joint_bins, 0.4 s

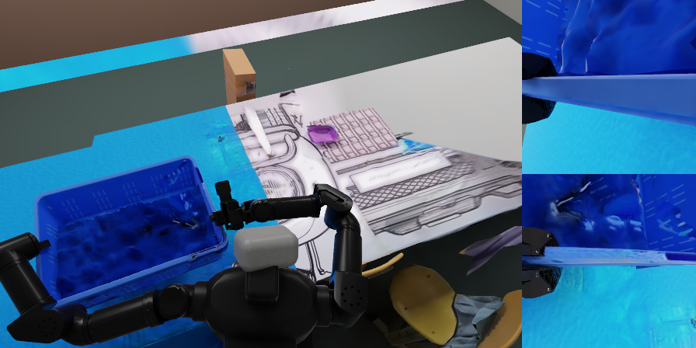R joints -89 -11 90 -109 -141 9 -68, 384 200 302, 39 40 -83, 44 -87 -22, 5. L joints 69 70 96 -68 -134 -72 43, 226 821 326, 52 15 -84, -46 88 -13, 5. Camera -194 6 1452, 57 1 -82, 3 -100 1

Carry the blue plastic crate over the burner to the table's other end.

127 119 128 125 127 130 129 0 121 132 123 121 137 121 116 0
